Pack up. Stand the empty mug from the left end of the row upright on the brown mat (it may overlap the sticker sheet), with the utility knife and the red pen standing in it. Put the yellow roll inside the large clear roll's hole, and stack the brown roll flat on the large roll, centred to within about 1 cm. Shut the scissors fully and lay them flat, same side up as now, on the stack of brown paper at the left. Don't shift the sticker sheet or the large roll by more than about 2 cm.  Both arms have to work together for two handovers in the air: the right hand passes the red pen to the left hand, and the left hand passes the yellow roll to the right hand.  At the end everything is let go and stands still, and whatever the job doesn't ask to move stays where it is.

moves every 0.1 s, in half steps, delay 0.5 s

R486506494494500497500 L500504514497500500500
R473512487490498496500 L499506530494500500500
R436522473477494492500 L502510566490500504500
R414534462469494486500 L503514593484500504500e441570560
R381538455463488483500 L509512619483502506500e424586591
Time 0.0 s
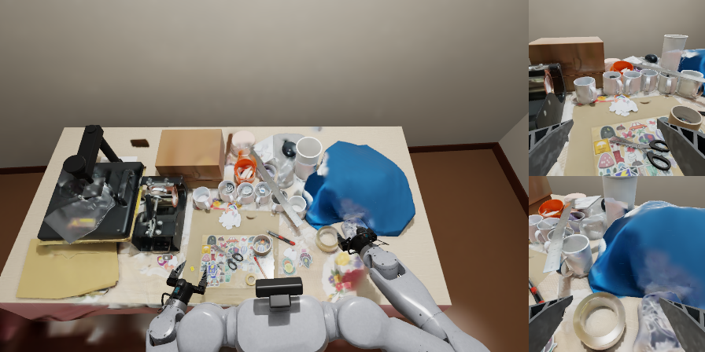C559 R578794366475559577595500530082e622728250 L431795331522530593597500477083e439743204

R370544447456486482500 L503514633482502507500
R364542447456480479460 L505512637482504504460
R368544448457478478460 L502514637480502506460
R370548447456480476464 L502514637482500507471
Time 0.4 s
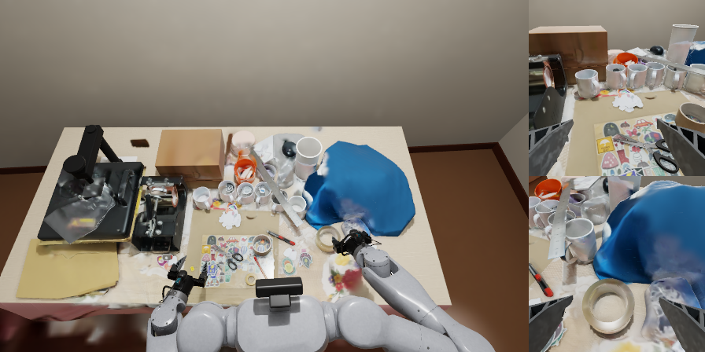C559 R571799362479570569596499530082e624726258 L430799340520538590598499479083e433749210

R368550443457480478483 L502512637482502507490
R365552443457480480493 L501514639480502506500
R368552443456484479500 L496514640480500506500
R371552445457486480500 L498514639480498506500
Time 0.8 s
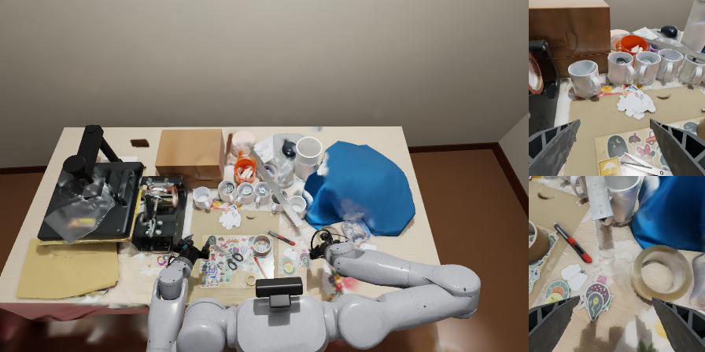C559 R548808352486589542594499533059e622717297 L430804364518553583598499479059e418765234

R372554444459486482500 L501516636479498504500e513468668
R398554452466490486500 L503520610483500503500e515460636
R416552462473492490500e400578507 L498524588487500504500
R455540478484496493500e448566496 L502524549493500501500
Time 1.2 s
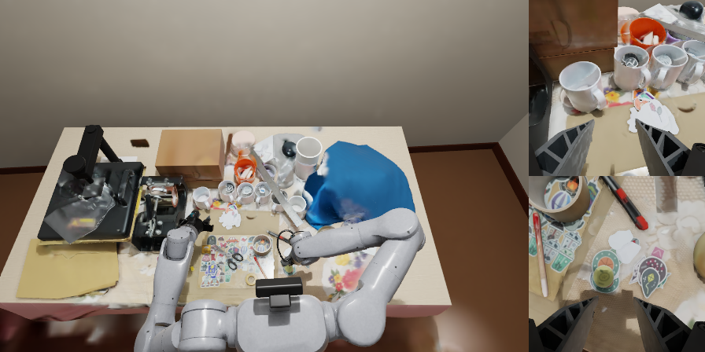C559 R524818340498600509591498542033e593714334 L430810390516567572598500479040e412772266

R474530483493500499500 L504518524
R491514492 L500512508
R497504497 L501504501
hold
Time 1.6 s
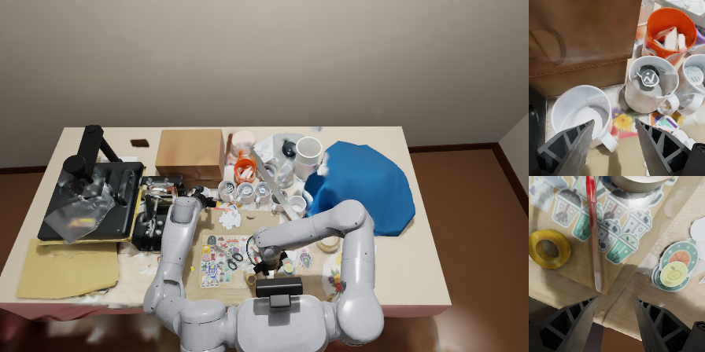C559 R502829331511598483587499549033e565725345 L430815414513577562598500480040e414768295

hold
hold
hold
R499506501 L500504503
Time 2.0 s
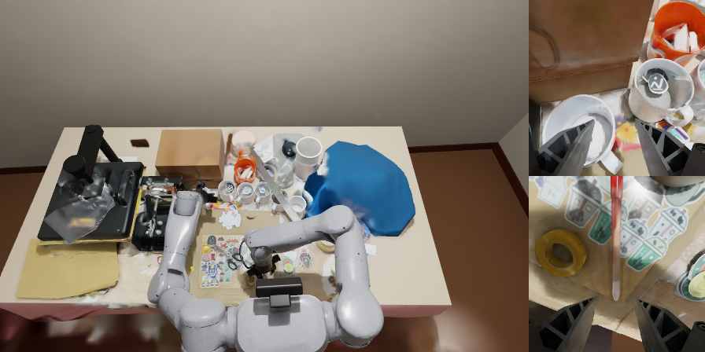C559 R498833328513597478587500549033e558732344 L430819418513579560598499480040e417766302

R497510503 L497510506
R496522504 L497524508
R497532506499498499500e499542490 L497534508
R500536503e501548487 L500540506
R497536494 L500540503
R501526496 L501532501
R500516497 L501522499
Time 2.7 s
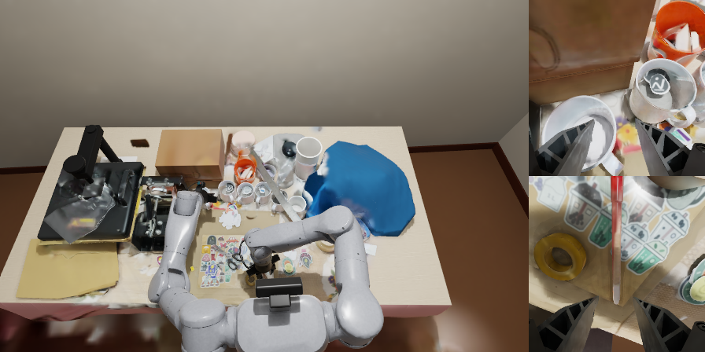C559 R497835329512597478587500549033e558734344 L430820419513578561598500480040e417766303

R501506499 L503508500
R500502497e504512496 Le494492503
Re506510497 Le494492503
L494500500
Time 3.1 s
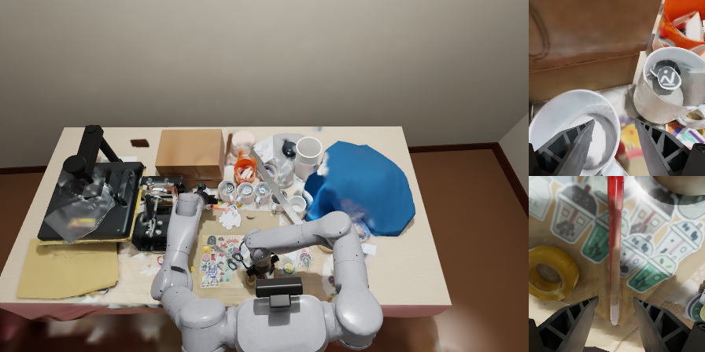C559 R497841330513597478587500550033e558740342 L429827420513578561598500480040e419766304

L496500501
L496500501
hold
hold
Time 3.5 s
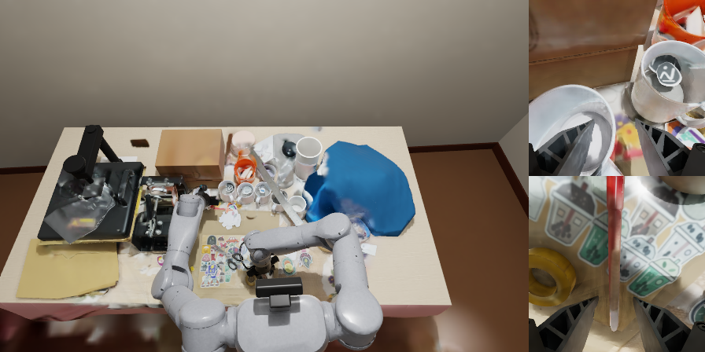C559 R497843330513597478587500550033e557742342 L430829420514578561598499479040e419766305

hold
hold
R500500500500500500468 L500500500499500501460
R500500500500500500468 L500500500499500501460
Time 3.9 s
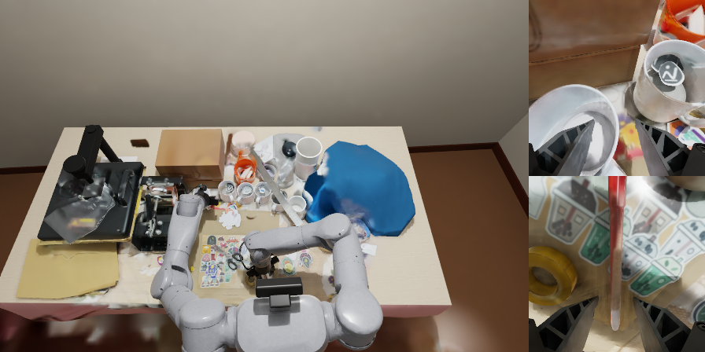C559 R497843329513597477587500550032e558743341 L430829420513578561598500480040e419766305

R500500500500500500482 L500500500500500500475
R500500500500500500491 L501502499500500500493
R500500500500500500491 L503504497500500500493
R500500500500500500491 L503504497500500500493
L503504497
L503504497
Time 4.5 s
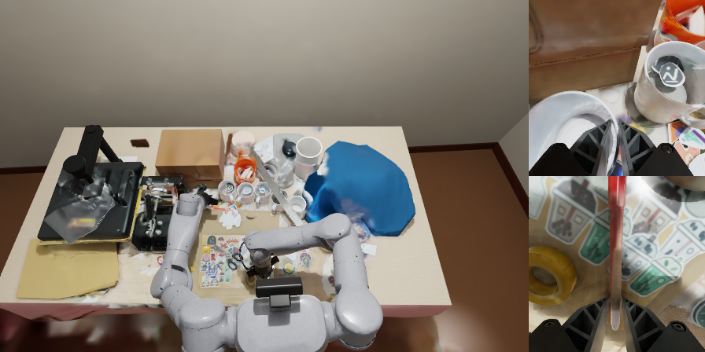C559 R497843329513597477587500550010e558743341 L429828421513579561598500480007e419766305

L503504497
L503504497
R500488500 L503504497
R500476500 L503504497
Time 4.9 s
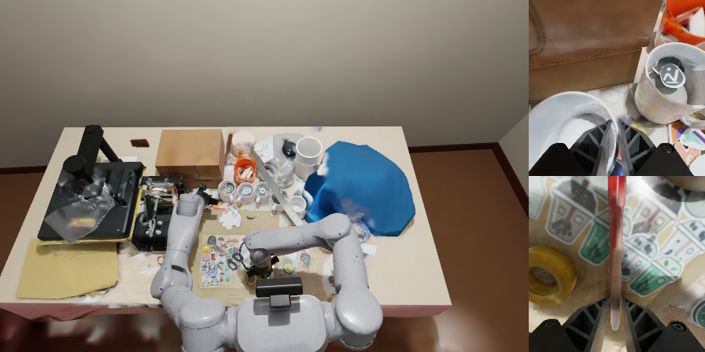C559 R497843329513597477587500550010e558742342 L429828421512578561598500480007e419766305

R500448511503496503491e523480506 L503496497
R501428518504492504491e530464510 L501486496
R504422538507478516491 L507474482
R512426559513462521491 L508462469
R522440578516454527491 L520466441
R523452588517446531491 L525474418e464512422
R529454588516446530491e572450487 L535490397e464512408
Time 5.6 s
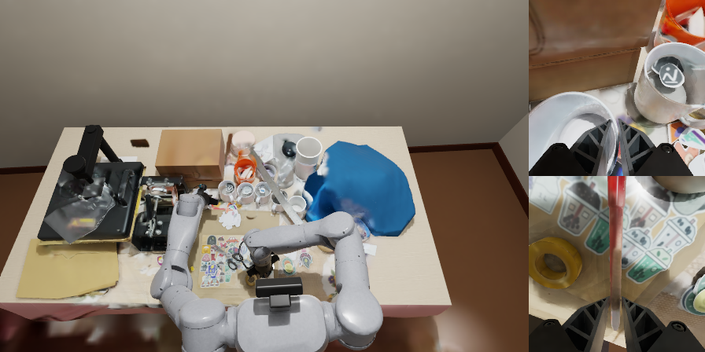C559 R497836330513597478585500552010e561740342 L430828420513579561598500480007e418766304

R527452581514448528491e558416490 L532496388
R533436595519440530491e554394488 L535504388
R537422605521432532491e552384479 L532506394
R541416603521428532491e547386476 L527516416e479486434
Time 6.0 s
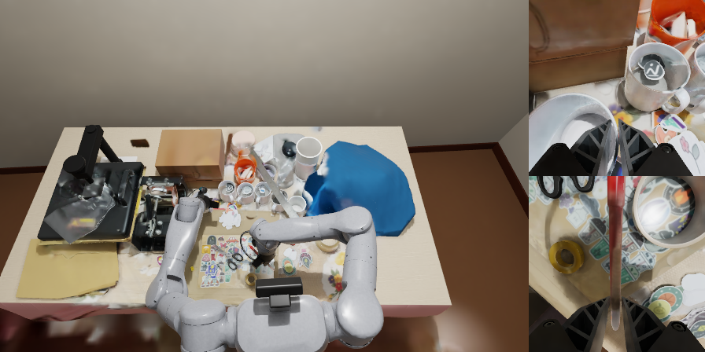C559 R499822342501599489564507577010e571731343 L433822411513578561598499480007e415768295

R551412602523424531491e542396472 L520524438e476478456
R551428579518438521491e532422476 L507528465
R548450556513458510491e521450482 L504530484
R524478532506488503491 L499518499
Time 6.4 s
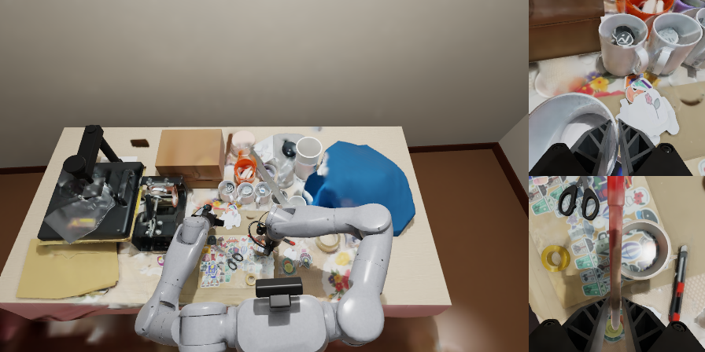C559 R500815355483599497536509593010e582721340 L439821390512578561598500480007e410770277

R504494507 L500510500e487486510
Le486486511
hold
hold
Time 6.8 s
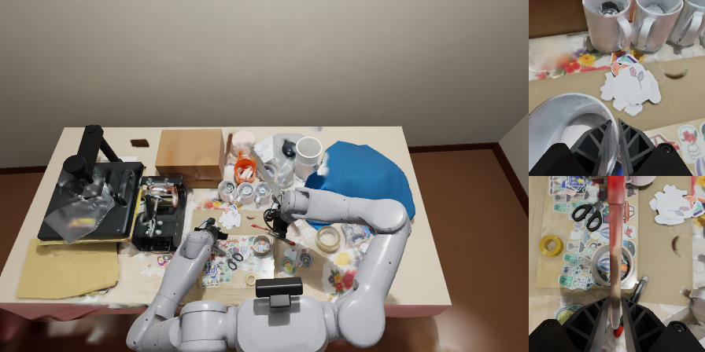C559 R505803369466594498497501600010e587708337 L443826379513578561598500480007e407768268

hold
hold
hold
hold
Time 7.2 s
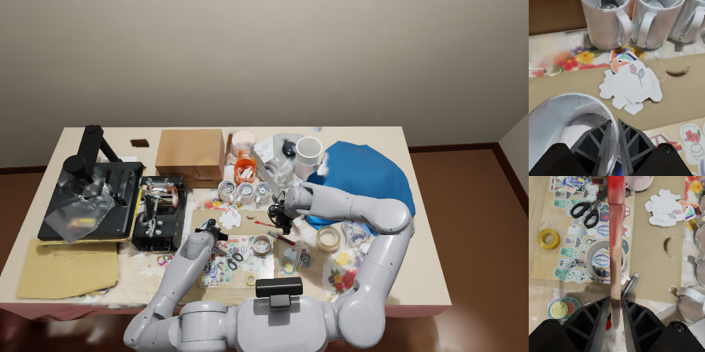C559 R507801372466594498494500600010e588706336 L443828380513578561598500480007e405767269

hold
L497502500499500501528
L497502500499500501528
L500500500500500500520
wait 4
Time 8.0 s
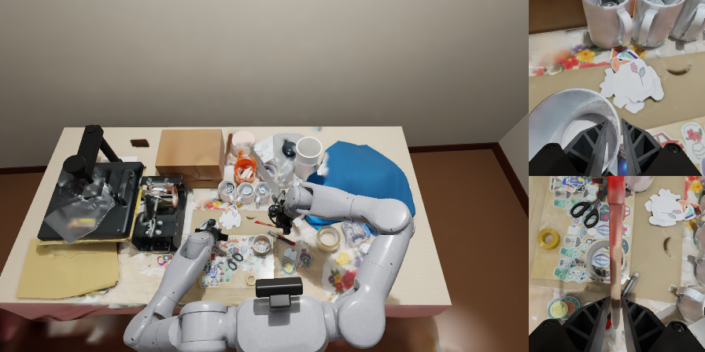C559 R507801372466594498494500600010e588705336 L443828379512579560598500480022e405767269

L500496500
L500494500
L501476499
L501460499
L514434497496498490500e477474509
L527420493493498482500e476472513
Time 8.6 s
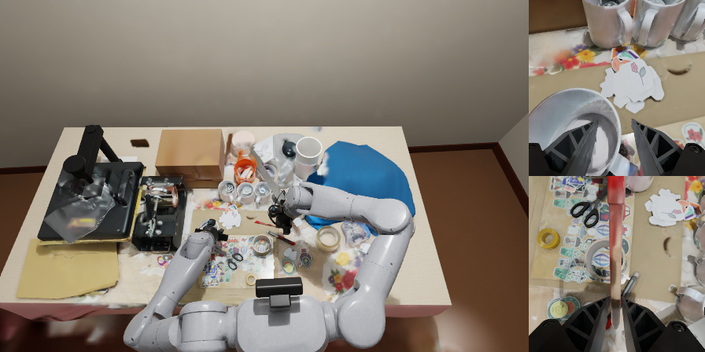C559 R507801372466594498494500600010e588705336 L443828379512579560598500480033e405767269

L549414490489498469500
L572422481483496455500
L585424480481496445500e506508511
L588426480481496442500e492490514
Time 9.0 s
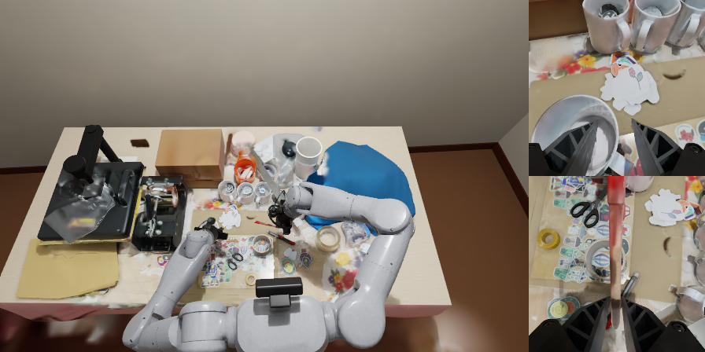C559 R507801372466594498494500600010e588705336 L444822379514579559598498480033e405766269

L581428478479494445500
L586424476476494445500
L578428478480496452500e482476513
L569436481484498456500e479472510
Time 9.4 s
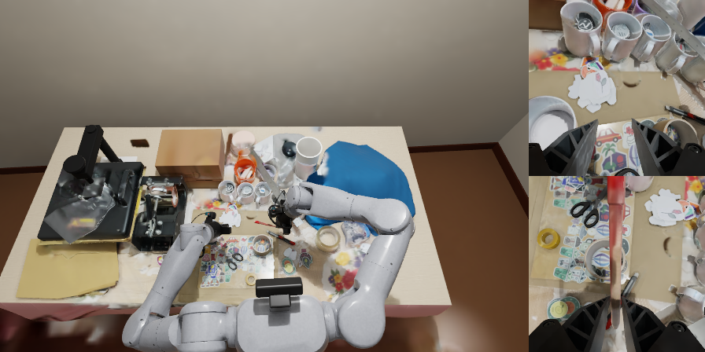C559 R507801372466594498494500600010e588705336 L456807374535579550594468484033e404765271

L542462486489498472500
L525478491491498483500
L513490496496500493500
L504498499e493490504
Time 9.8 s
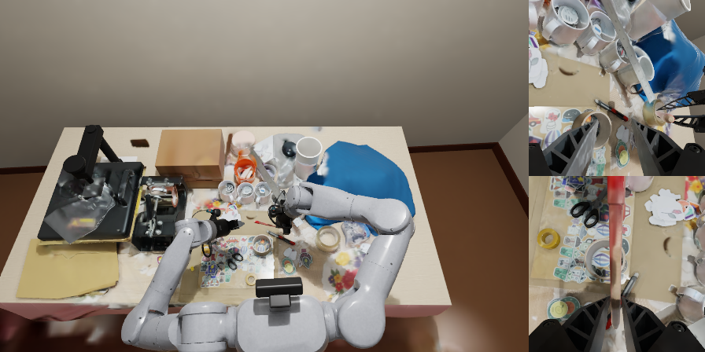C559 R507801372466594498494500600010e588705336 L475791369565565539572431497033e403764273

Le493490501
hold
hold
hold
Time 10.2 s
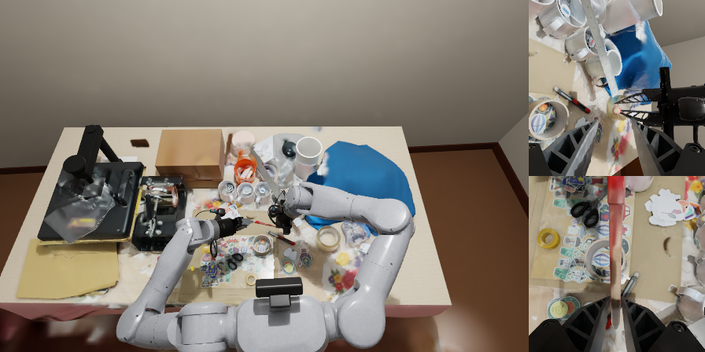C559 R507801372466594498494500600010e588705336 L483783366576555536558418504033e401761274

L507504504
L513510507
L526520511
L535526515e514516523
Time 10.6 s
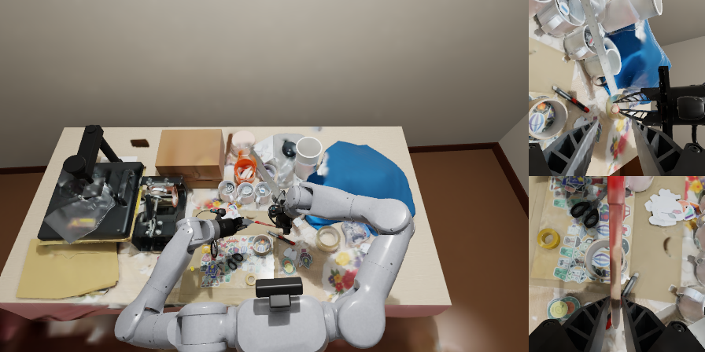C559 R507801372466594498494500600010e588705336 L484783366576555535557418504033e400760274

L541526515e516514527
L537526517
L528518511
L518510507
L507504504500500500467
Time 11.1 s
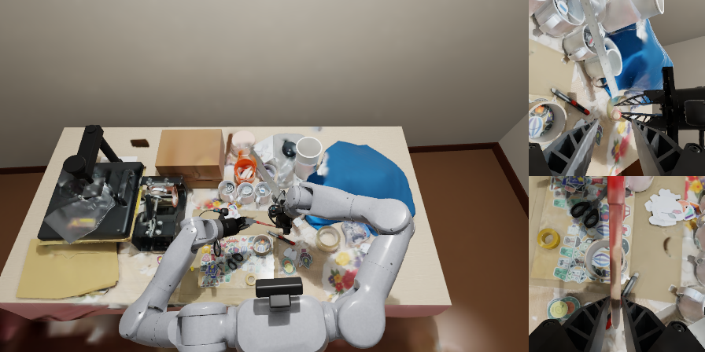C559 R507801372466594498494500600010e588705336 L487786368575555536558418503033e403763276

L503502503500500500467
L501502501500500500481
L503498500500500497490e494494503
L503498500500500497490e494494503
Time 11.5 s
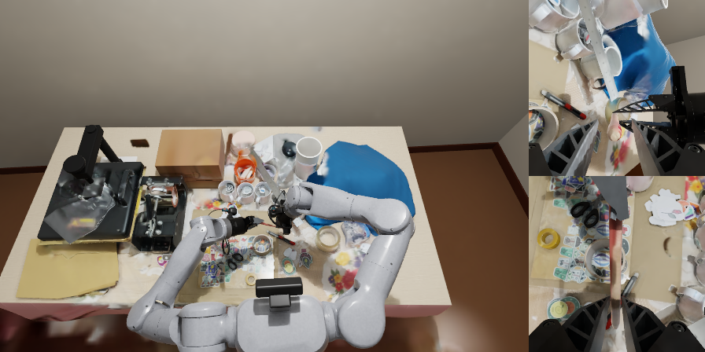C559 R507801372466594498494500600010e588705336 L493790370576555535558418503033e406766280

L501498501500500500490
hold
hold
hold
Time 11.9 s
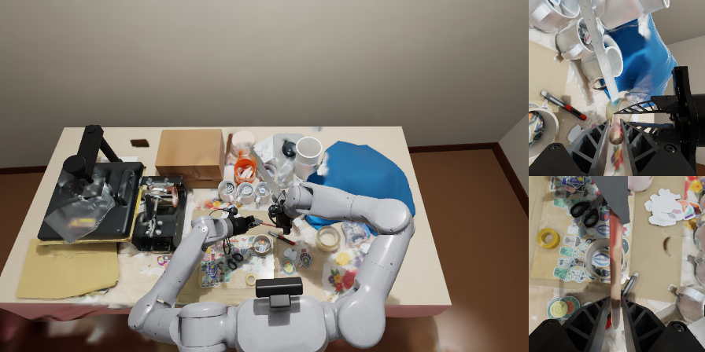C559 R507801372466594498494500600010e588705336 L494791371575555536558419503010e406766281

hold
R499500499500500500518
R499500499500500500518
R500500500500500500513
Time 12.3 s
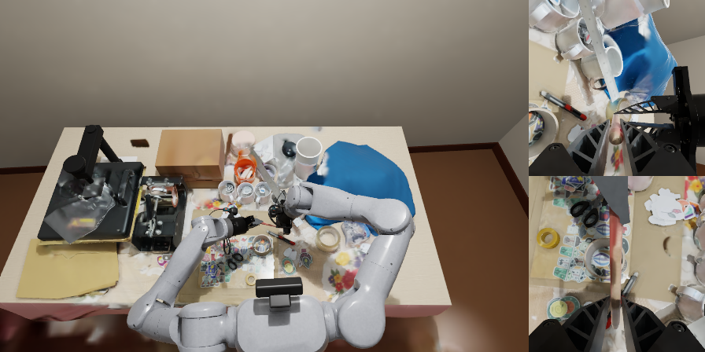C559 R507801372466594498494500600010e588705336 L494791371575555535558419503010e406765281

L499504499
hold
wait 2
R501498501
R504494501
